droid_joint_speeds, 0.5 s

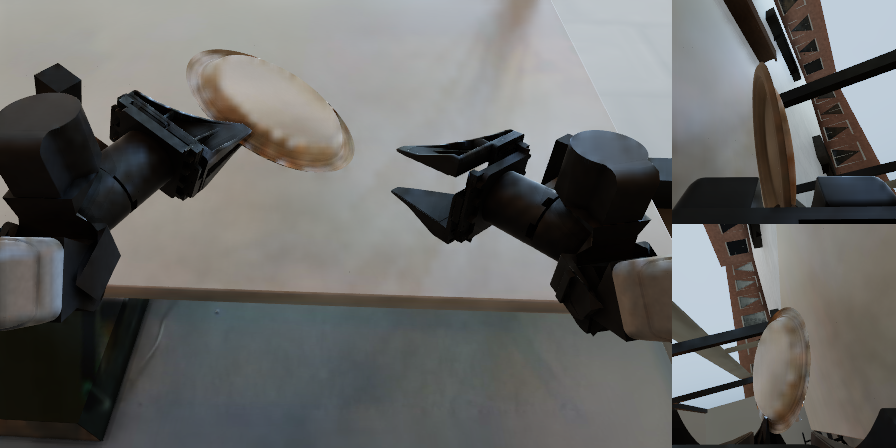R joints 12 106 47 47 -31 95, 429 -33 162, 72 67 -18, -26 2 -97, 48. L joints 1 97 44 46 25 -65, 456 148 183, 90 -41 -11, -7 -39 92, 8. Camera 61 36 533, 62 1 -78, 3 -100 1

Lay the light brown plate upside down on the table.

[0.00, -0.01, 0.00, -0.01, -0.01, -0.01, 0.35, -0.04, 0.24, -0.06, 0.45, 0.00, -0.59, 1.00]
